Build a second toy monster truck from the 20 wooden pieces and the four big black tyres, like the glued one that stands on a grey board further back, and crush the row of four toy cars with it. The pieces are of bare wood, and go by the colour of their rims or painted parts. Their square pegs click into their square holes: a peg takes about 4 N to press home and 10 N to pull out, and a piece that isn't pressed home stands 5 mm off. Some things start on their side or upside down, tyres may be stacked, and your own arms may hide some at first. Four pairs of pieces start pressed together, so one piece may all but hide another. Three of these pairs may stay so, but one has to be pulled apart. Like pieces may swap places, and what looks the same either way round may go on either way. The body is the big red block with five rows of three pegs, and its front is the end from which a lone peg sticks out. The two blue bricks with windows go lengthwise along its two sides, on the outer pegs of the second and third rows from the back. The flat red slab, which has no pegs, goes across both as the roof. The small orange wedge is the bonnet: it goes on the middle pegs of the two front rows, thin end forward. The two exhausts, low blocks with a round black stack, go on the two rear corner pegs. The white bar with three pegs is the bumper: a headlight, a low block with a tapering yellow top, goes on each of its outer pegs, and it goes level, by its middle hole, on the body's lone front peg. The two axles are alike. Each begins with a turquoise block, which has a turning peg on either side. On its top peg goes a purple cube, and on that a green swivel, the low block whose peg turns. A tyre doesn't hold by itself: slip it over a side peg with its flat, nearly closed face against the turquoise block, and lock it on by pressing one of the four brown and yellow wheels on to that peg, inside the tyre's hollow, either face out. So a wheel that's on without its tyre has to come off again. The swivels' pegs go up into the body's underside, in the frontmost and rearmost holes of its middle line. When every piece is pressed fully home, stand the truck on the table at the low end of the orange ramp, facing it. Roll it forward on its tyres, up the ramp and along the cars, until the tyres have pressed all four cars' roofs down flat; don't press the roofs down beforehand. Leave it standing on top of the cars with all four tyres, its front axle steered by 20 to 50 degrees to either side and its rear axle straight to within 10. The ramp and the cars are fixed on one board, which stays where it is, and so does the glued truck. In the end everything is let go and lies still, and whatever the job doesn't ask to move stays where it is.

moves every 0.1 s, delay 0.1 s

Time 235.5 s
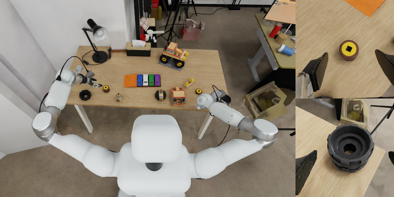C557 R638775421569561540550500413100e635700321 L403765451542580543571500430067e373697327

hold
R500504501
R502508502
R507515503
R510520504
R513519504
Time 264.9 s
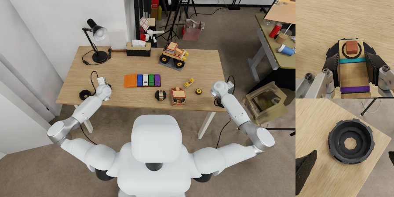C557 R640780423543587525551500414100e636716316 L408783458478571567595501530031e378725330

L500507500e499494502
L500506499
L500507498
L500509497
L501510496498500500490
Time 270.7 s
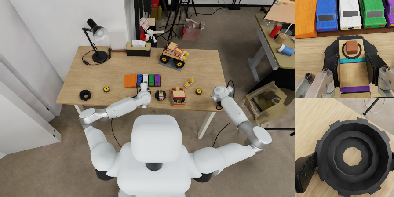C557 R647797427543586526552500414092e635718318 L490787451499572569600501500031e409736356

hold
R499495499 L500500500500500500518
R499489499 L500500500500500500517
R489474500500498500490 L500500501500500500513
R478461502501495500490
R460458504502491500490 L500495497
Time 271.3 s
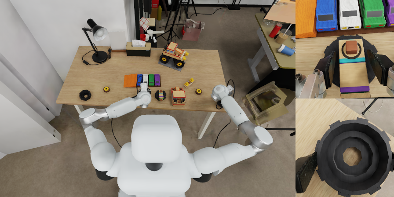C557 R644791425542587526554499416092e635717317 L490788451500572569600500500046e409735356

R450461502502489500490 L500491493
R443465501501487501490 L496478486500499500500
R443466501501486500490 L490466481500498499500e486483499
R442469501502486500490 L475456488500495499512e479477497
R438473501502486501490 L460454496499492499512
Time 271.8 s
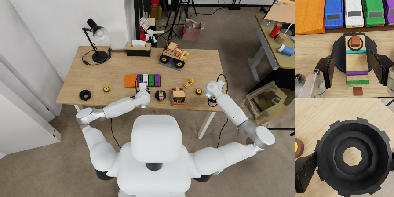C557 R619775425536587534570499429092e635713319 L486779444498573568600500504048e405732355

R438477500501486500490 L452454500499491499512
R437480501501486500490e493485519 L450454500499491499507
R437485500501485500490 L448459499499490498506e473467488
R438486500501485500490 L446463500499489498500e473465486
R437490498501486500490 L446473500499489500510
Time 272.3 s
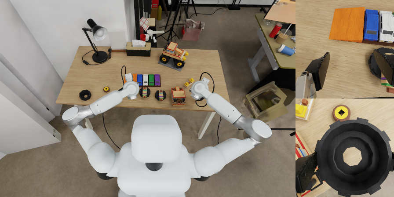C557 R587766424525587542586500448092e632710327 L461759443489576563598497521063e393720350

R437491499501486500490 L450483499498490500509
R438496498500486500490 L446489498497489499510
R439499499501486500490 L439489499497488499506e479480479
R441504498501486500490e481489526 L435496498497487499506
R442508498500486500490e479487526 L434502498497487499500
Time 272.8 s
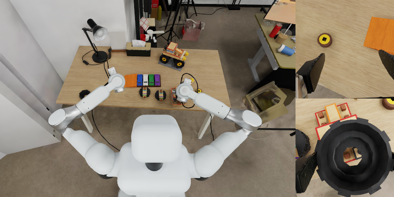C557 R555765423514587548596501472092e623708340 L433752442478580556592497540077e382710341

R446511499500487499490 L442507497497488499511
R447513500501488500490 L450508498497490499510e488488484
R448516499501489500490 L451516498497490499509e489489484
R448518498500489500490e473495523 L442521497497488499500
R469511499500493500490e484486514 L444529496496489499500
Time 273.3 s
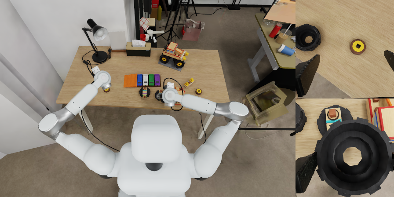C557 R526772422502587550600500495092e612706352 L406756441470583548582497557089e376706332

R495501503 L447534496496489499500
R503497504 L451539495496490500506
R502498503e500485500 L452541495496490500506
R501498502e499481500 L453542495496491499508
R502496504 L453541495497491499506
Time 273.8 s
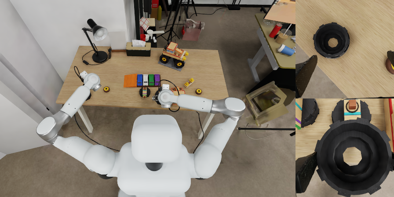C557 R521774422500587550600500499092e608701355 L382773440465586538571498570096e373709328

R500498501 L469525495498494500500
L488510496498497500500
hold
hold
hold
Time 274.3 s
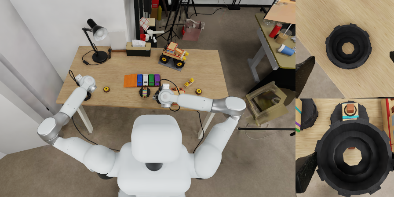C557 R522773422501586550600500499092e608699355 L372781439463587533566499575100e373711327

hold
hold
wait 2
R499501505
R499501510
R501502520
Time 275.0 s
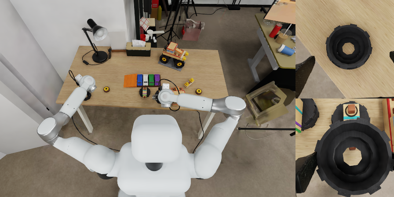C557 R521773423500586550600500499092e608698356 L372781439463587533566499575100e373710327

R502502528e492494506
R503503533e490494507
R504502534
R504502533
R503503533
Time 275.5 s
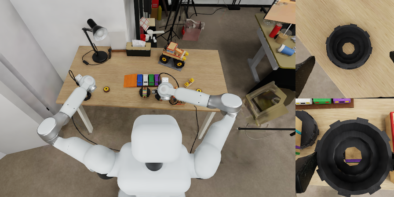C557 R521774437500586550600501499092e603697359 L372781439463587533566499575100e373710327

R503507523
R504510512
R502512504
R501512501
R501510500
